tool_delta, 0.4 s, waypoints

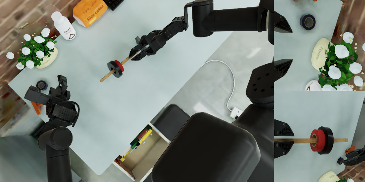R -21 917 316, -72 62 -32, -61 -33 72, 12. L -354 925 191, -37 70 61, 58 -34 74, 61. Camera 998, 0 99 17, 100 0 0

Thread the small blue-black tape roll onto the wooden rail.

R500500500500500500488 L535467527515503516499
